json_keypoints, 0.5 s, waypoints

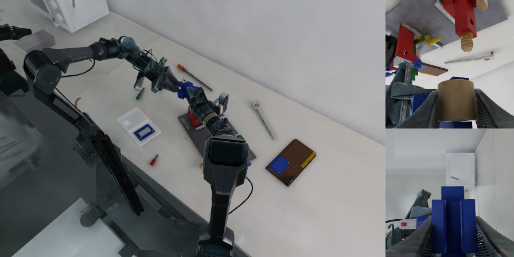R 323 81 226, 31 95 0, 0 0 -100, 34. L 310 151 231, 40 -60 -69, 82 57 -2, 32. Camera -153 -356 907, 44 39 -81, 67 -75 0
{"right": {"points": [285.7, -32.7, 226.0, 322.8, 81.5, 252.6, 322.9, 81.2, 198.7]}, "left": {"points": [262.6, 223.4, 314.2, 331.4, 165.8, 230.3, 288.8, 136.4, 231.6]}}

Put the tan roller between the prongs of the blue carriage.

{"right": {"points": [286.2, -32.9, 226.9, 322.8, 81.5, 235.6, 322.8, 81.2, 215.6]}, "left": {"points": [265.3, 220.6, 314.9, 321.1, 154.0, 231.6, 304.7, 142.5, 232.2]}}
